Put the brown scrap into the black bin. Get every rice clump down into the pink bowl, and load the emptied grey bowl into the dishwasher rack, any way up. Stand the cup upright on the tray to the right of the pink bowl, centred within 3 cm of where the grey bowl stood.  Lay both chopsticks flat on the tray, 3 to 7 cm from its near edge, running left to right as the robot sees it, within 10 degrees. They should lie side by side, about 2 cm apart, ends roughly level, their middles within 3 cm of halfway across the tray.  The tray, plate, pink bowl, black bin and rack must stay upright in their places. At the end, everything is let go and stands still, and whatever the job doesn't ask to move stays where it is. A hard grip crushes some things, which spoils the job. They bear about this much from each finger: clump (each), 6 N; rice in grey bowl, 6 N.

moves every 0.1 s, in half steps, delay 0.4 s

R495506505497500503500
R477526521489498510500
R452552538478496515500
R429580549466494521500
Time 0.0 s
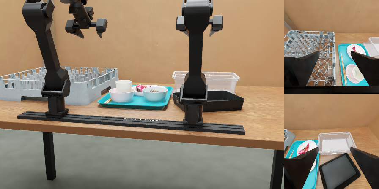C513 R559505553519562576597499476086 L438506579519565573597497477086

R408598552458494523500
R390612546452496521500
R379620533447498514500
R379622517449498508500
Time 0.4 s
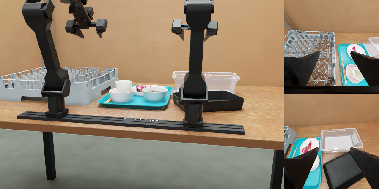C513 R553512559513571569597504478086 L438506579519565573597497477086

R387614500452500503500
R402600489459500499500
R425578486468500495500
R455546489482500496500
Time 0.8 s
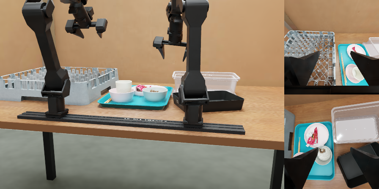C513 R530535566501591541597508478086 L438506579519565573597497477086

R482516496494500499500
hold
hold
hold
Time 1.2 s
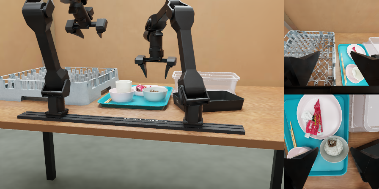C513 R512554564503599516597501477086 L438506579519565573597497477086

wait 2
R501512502502502500460
R499524506504502501460
R501530504504502501472
R501530504504502501494
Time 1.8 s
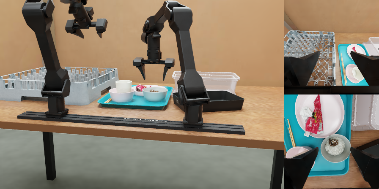C513 R511555563503599514597500477086 L438506579519565573597497477086

R501530504503504503509
R499530506503504503500
R499528506504502501500
R500530502
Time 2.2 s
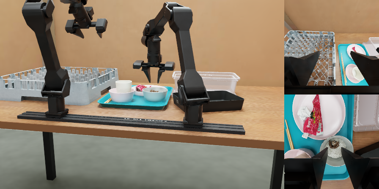C513 R511560564503599516597501476040 L438506579519565573597497477086

R500530500
R502530500
R502516500500500500485
R502506499500500500485
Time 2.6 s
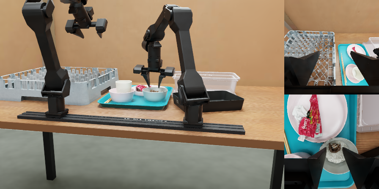C513 R511565565502598519597503474043 L438506579519565573597497477086

R500502498500500500491
R500500500500502500494
R500500500500500500494
R502500500500500500494
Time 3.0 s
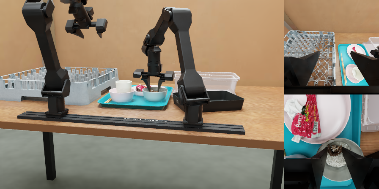C513 R511570565502598519597503474035 L438506579519565573597497477086

R507454496500500500504
R513406489
R538388478
R556400462
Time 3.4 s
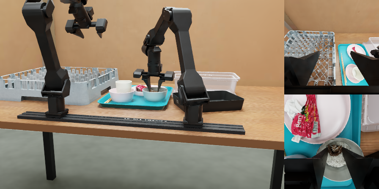C513 R511570565502598519597503474034 L438506579519565573597497477086

R540446477
R512484491
hold
hold
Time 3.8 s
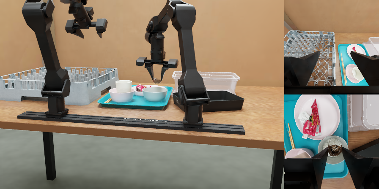C513 R516553562502598520596503474034 L438506579519565573597497477086

hold
hold
R515504497
R554516490499502498500
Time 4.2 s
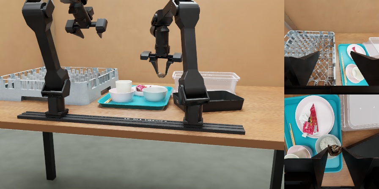C513 R520548561502598520597503474034 L438506579519565573597497477086

R604534475497504497500
R642548453495504495500
R659560427495506495500
R654564407495506497500
R632564393497504497500
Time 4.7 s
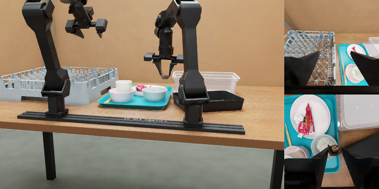C513 R527551559503598519596502473034 L438506579519565573597497477086

R604558391497504497500
R569546407
R538528443498502500500
R514510477
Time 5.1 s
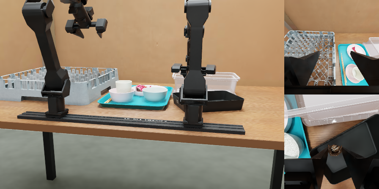C513 R557562544506599515595499469034 L438506579519565573597497477086

R503500497
hold
hold
hold
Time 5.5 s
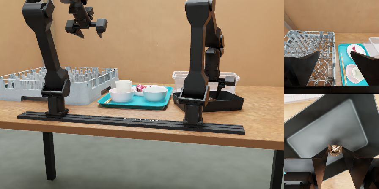C513 R570570528507599513595498468034 L438506579519565573597497477086

hold
R500500498500500500520
R500500500500500500520
R500500500500500500513
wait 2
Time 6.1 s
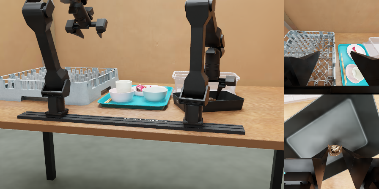C513 R570570528507599514595498467037 L438506579519565573597497477086

hold
hold
R496452501
R491404504
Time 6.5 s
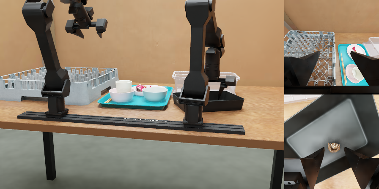C513 R570570528507599514595498467053 L438506579519565573597497477086

R467388517500500500468
R443402526500500500468
R460444523502500500482
R488482507
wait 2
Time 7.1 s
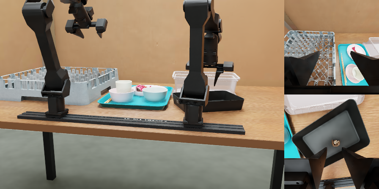C513 R565553531506599514595499468029 L438506579519565573597497477086

hold
hold
R497502503500498498500
R490506514505494497500
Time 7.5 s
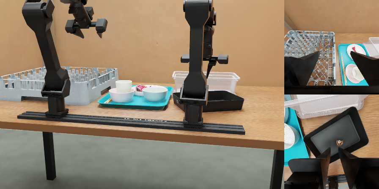C513 R562548532506599514595499467020 L438506579519565573597497477086

R481514526510486494500
R470522540514478491500
R457524550517472490500
R444526557521468489500
R433528558525464489500
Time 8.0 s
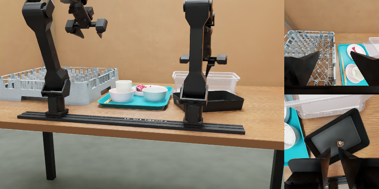C513 R561549534507598516595498470021 L438506579519565573597497477086

R421528557527460490500
R408524552529458488500
R399520544533458491500
R394516532532458493500
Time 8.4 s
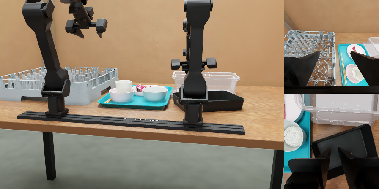C513 R551554544509595531599494490021 L438506579519565573597497477086

R394510522532460495500
R394506512532462495500
R401504501530466497500
R411500493527468500500
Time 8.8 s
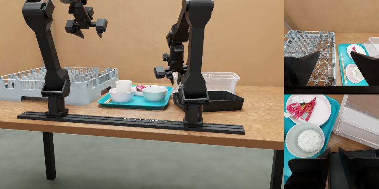C513 R532559554503585552598487517021 L438506579519565573597497477086

R423498488522472501500
R437496487518478500500
R454496487514484501500
R473498492508492502500
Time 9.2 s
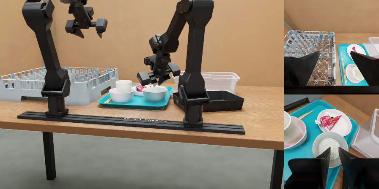C513 R512561555489573568590479538021 L438506579519565573597497477086

R490500498
hold
hold
hold
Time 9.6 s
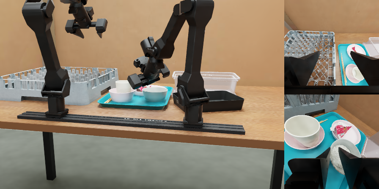C513 R500560553478564573584475548021 L438506579519565573597497477086

hold
R502512500
R504526499
R504518499
R500518500
R500524500
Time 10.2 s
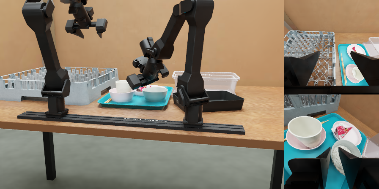C513 R499560553477564574584474548021 L438506579519565573597497477086

R500532500
R500524500
R500514500
R500508500
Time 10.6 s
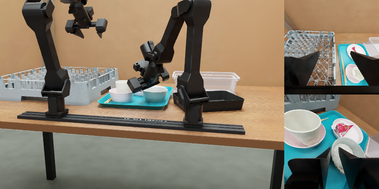C513 R500564553478564574584474547021 L438506579519565573597497477086

R500506500500500498479
R500504500500500498479
R500500500500498500492
hold
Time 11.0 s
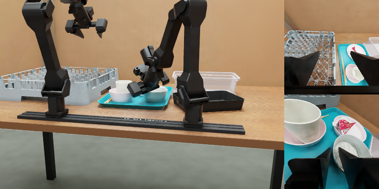C513 R500569553478563574584474547021 L438506579519565573597497477086

hold
hold
R500452498
R500404498
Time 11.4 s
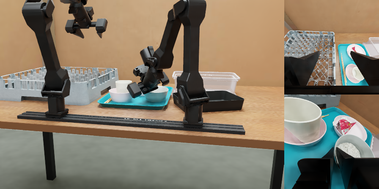C513 R500569553478563574584474548004 L438506579519565573597497477086

R507376497
R514376493
R537384492500508500496
R556392491500518500496
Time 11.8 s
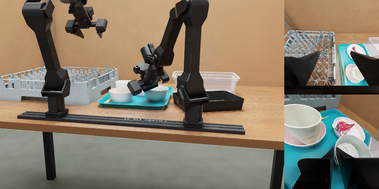C513 R500564553478564573584474548004 L438506579519565573597497477086

R575414503502526500496
R586432518502528500496
R591442522500530502496
R593438516500528500496
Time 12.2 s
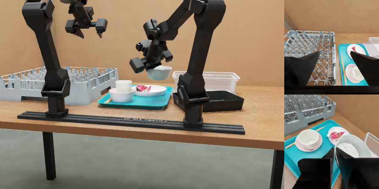C513 R505540551480564574585474546004 L438506579519565573597497477086

R591440507502528500496
R590440501502528500496
R592438495502530500496
R593438491500530500496
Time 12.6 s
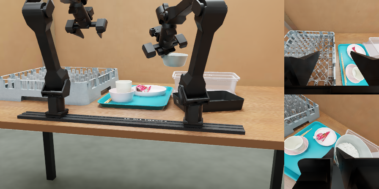C513 R522527555495564576593474527004 L438506579519565573597497477086

R590440484500530500496
R589442478500528500496
R587442471502528499496
R584442466502530500496
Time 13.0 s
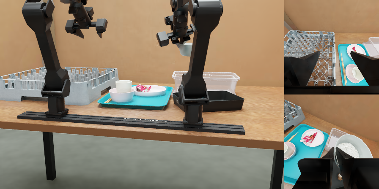C513 R540515555510564576596474508004 L438506579519565573597497477086

R579442461500528500496
R578440457502530500496
R548464472500518498496
R514486491
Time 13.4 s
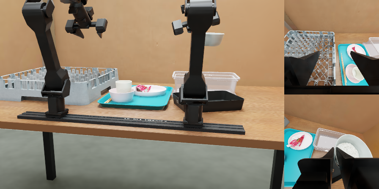C513 R558504551526564572596474488004 L438506579519565573597497477086

hold
hold
hold
hold
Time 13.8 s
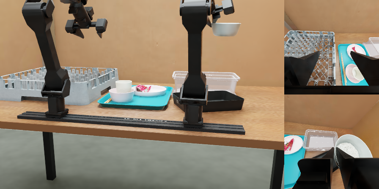C513 R571495544537564567593474473004 L438506579519565573597497477086

L503506503498500500500
L512522509489502502500
L526544519479502503500
L540562524470502503500
L549580526464504506500
L556600524456504510500
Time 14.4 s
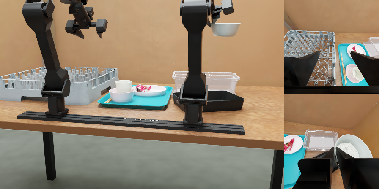C513 R570495545537564567593474473004 L439507579519566572597497477086

L562614517454504514500
L564620507453504516500
L564622499453504518500
L558620489456504520500
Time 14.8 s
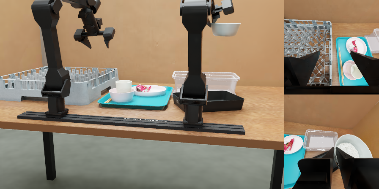C513 R570495545537564567593474474004 L447521584518581555597495475086

L550614481460504523500
L542602477466504523500
L534586477473504520500
L523564481480502514500
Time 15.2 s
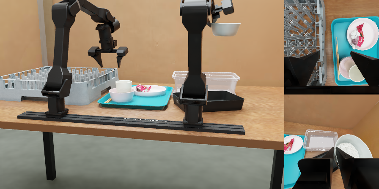C513 R570495545537564567593474474004 L459546584509596525596498473086

L511536486488500509500
L505514495495500503500
hold
hold
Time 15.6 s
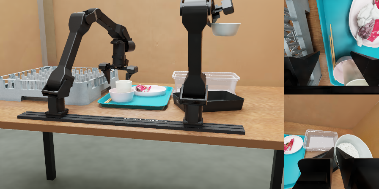C513 R570495545537564567593474474004 L467565579494600503595506470086

hold
hold
hold
hold
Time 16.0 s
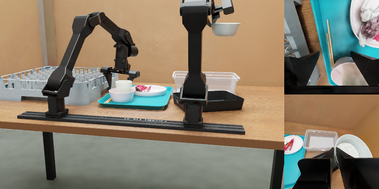C513 R570495545537564567593474474004 L468569578491600499595508470086

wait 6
L500502500500500500486
L502506500500500500486
L504510501500500500495
L504510501500500500507
L504510501
L502510499
L504508499
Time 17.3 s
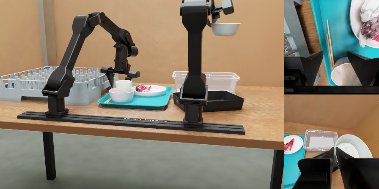C513 R570495545537564567593474474004 L468569578492600499595508470070

L504510499
L504510501
L504510501
L502510499
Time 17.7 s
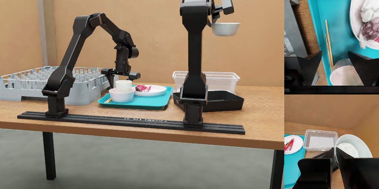C513 R570495545537564567593474474004 L469571579492600499595508469071

L504510499
L504510501
L504510501
L502506500
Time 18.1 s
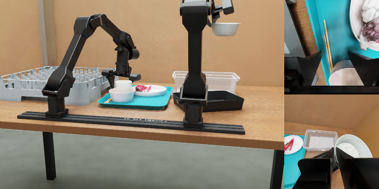C513 R570495545537564567593474474004 L469572579492600499595508469071

L502506499
L500508498
L500510498
L500510500
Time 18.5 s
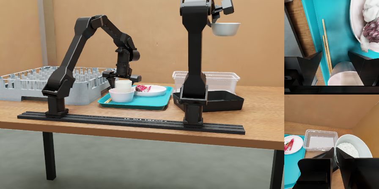C513 R570495545537564567593474474004 L470574579492600499595508469071

L500510500
L500510500
L500512500
L499512498
